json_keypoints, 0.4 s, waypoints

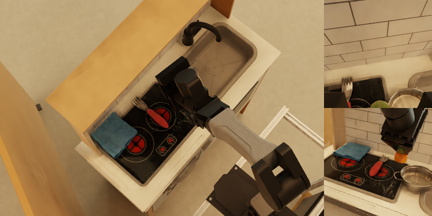R 413 -86 154, 75 -12 -65, -16 -99 -1, 28. Camera 137 269 1481, 19 -22 -96, -75 -66 0
{"arm": {"points": [322.9, -72.1, 232.6, 416.4, -62.2, 154.2, 408.6, -109.8, 153.8]}}

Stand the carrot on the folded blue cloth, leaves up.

{"arm": {"points": [350.9, 43.5, 229.3, 441.1, 64.3, 150.8, 441.9, 27.5, 150.6]}}
